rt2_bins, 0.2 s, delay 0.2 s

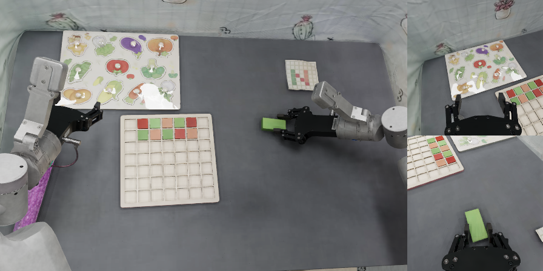R 473 -135 27, 28 73 -62, 93 -36 1, 32. L 459 325 165, 78 -20 -59, -26 -96 -1, 71. Camera 150 184 840, 34 -14 -93, -5 -99 13

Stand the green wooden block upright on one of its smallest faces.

0 127 130 140 129 128 128 162 128 128 128 128 128 128 0
